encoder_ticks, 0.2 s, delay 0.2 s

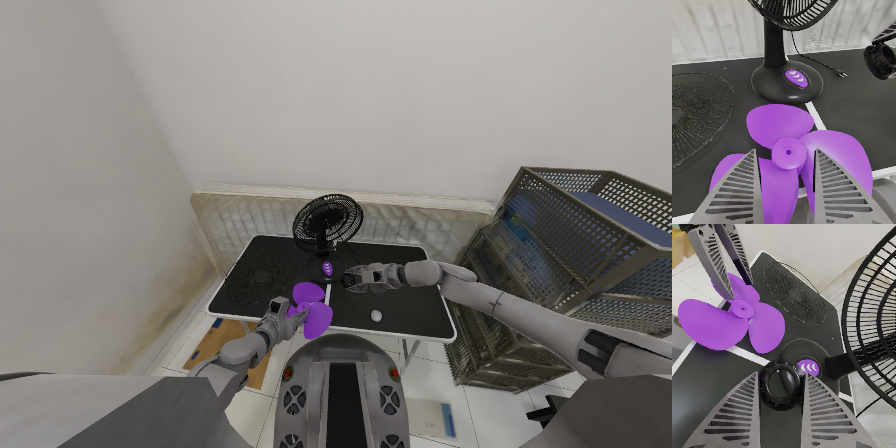R joints -57 -49 -45 -96 -13 4 32, 360 -31 147, 38 66 -65, 83 7 55, 55. L joints 106 20 7 -116 -11 29 -2, 270 175 83, 72 -22 -66, -29 -96 0, 69. Base. Camera -108 24 811, 78 0 -62, 0 -100 0
1396,1496,1539,955,1895,2088,2415,55,3252,2277,2127,725,1924,2379,2026,69,0,0,2048

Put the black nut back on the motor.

1379,1474,1542,965,1779,2221,2258,49,3188,2273,2138,686,1914,2540,2038,70,0,0,2048
